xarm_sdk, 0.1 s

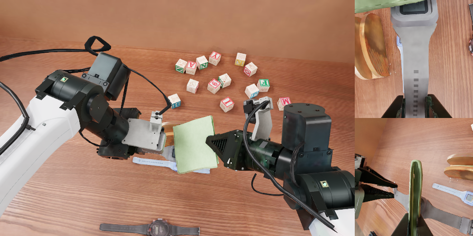R 305 -74 270, 44 75 -50, 31 -65 -70, 5. L 307 78 200, 7 -42 -90, -99 10 -12, 16. Camera 40 -17 805, 50 3 -87, 10 -99 2
right.set_servo_cartesian([305.3, -73.9, 269.6, -125.5, -31.2, -10.2])
right.set_gripper_position(47)
left.set_servo_cartesian([306.9, 77.9, 199.6, -172.5, -24.3, -98.7])
left.set_gripper_position(152)

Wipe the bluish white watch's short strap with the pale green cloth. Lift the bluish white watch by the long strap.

right.set_servo_cartesian([308.9, -92.8, 244.1, -126.0, -29.9, -11.0])
right.set_gripper_position(0)
left.set_servo_cartesian([306.9, 77.9, 199.6, -172.4, -24.3, -98.7])
left.set_gripper_position(0)
